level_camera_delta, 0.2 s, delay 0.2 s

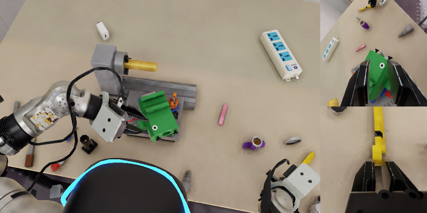R 327 699 140, 52 71 47, 66 1 -75, 12. L -40 525 228, 82 57 -8, -47 58 -67, 25. Camera 710, 0 89 46, 100 0 0

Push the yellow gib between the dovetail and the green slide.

R501481502501500499488 L500500500500500500499
